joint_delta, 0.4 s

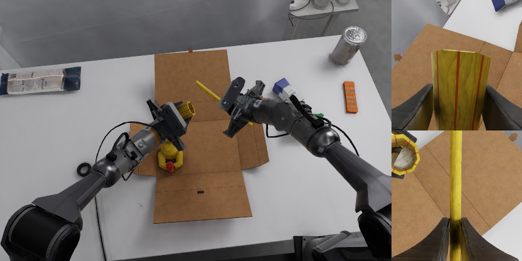R joints 35 90 -61 29 25 -56, 388 -110 189, 58 44 -69, 73 -65 21, 9. L joints -30 100 -55 36 -22 7, 403 12 154, 66 -63 -40, -73 -42 -54, 41. Camera -2 3 875, 43 -3 -90, -12 -99 -3

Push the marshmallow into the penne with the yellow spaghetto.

R491507490514524480491 L500500500500500500459
